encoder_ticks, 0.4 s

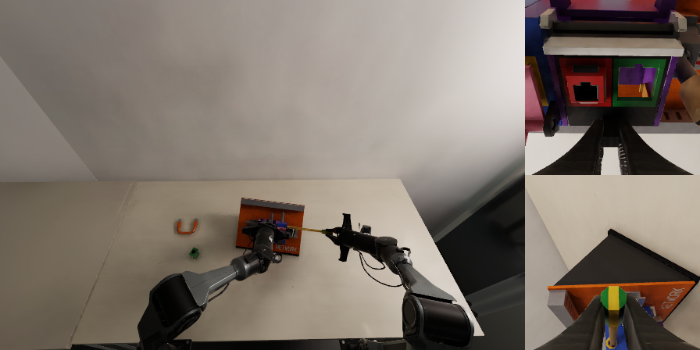R joints -9 90 -44 73 39 18, 366 -242 143, 58 49 -65, -78 11 -62, 16. L joints -52 109 -70 77 35 76, 392 -5 159, 83 -12 -54, 14 99 0, 12. Camera -52 34 926, 67 -2 -74, -1 -100 2
1949,3072,1543,2884,2491,2248,16,1456,3294,1255,2927,2451,2912,12

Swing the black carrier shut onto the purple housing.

1966,3072,1543,2890,2477,2262,0,1456,3294,1255,2927,2451,2912,10
